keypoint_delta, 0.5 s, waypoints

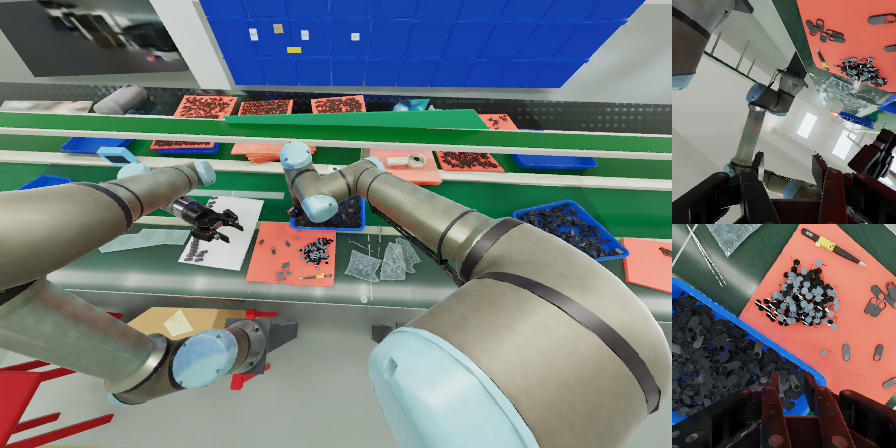R -115 640 351, -6 100 2, -85 -4 -53, 30. L -329 552 239, 90 0 -44, 40 42 81, 54. Camera 773, 0 90 44, 100 0 0

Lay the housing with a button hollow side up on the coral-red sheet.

R399583431516498504515503490 L500500500498498496502502504
